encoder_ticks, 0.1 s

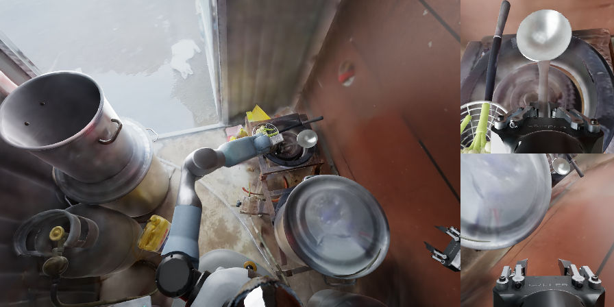R joints -43 -31 43 105 35 -20 -74, 435 -373 475, 52 4 -85, 85 -2 52, 50. L joints 154 66 -93 -53 -82 19 9, 771 115 16, 58 -33 -75, -68 -71 -21, 15. Camera 92 92 1155, 39 21 -90, 48 -88 0
1560,1695,2540,3238,2451,1822,1208,50,3795,2795,988,1446,1116,2266,2149,15

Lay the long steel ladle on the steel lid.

1560,1695,2540,3238,2451,1822,1208,50,3793,2796,989,1445,1113,2268,2150,0
